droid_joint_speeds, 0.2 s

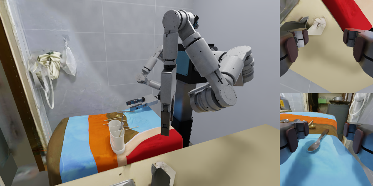R joints -54 93 -49 -100 -37 131 117, 439 -248 51, 99 2 -15, 2 -100 1, 101. L joints -151 -66 117 -106 -76 142 -23, 441 441 259, -7 -4 -100, -66 -75 7, 102. Camera 759 927 631, -32 -88 -34, -94 34 0

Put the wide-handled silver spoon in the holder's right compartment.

[-0.31, 0.42, 0.50, 0.98, -0.03, -0.14, 0.03, 0.00, 0.00, 0.00, 0.00, 0.00, 0.00, 0.00, 0.00, 0.01]
